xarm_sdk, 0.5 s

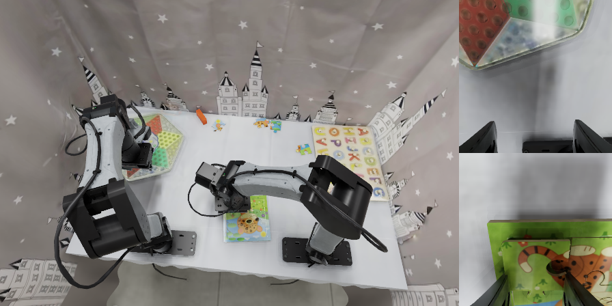R 116 26 21, 1 0 -100, 9 -100 0, 39. L 189 306 131, -2 0 -100, 0 -100 0, 55. Camera -120 20 827, 47 3 -88, 6 -100 0
right.set_servo_cartesian([115.6, 26.3, 21.3, -179.9, -0.5, 5.1])
right.set_gripper_position(337)
left.set_servo_cartesian([188.8, 305.5, 131.2, 179.8, 1.0, 0.1])
left.set_gripper_position(478)

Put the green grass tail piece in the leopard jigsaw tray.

right.set_servo_cartesian([114.5, 24.3, 20.1, -180.2, -0.2, 5.1])
right.set_gripper_position(476)
left.set_gripper_position(472)
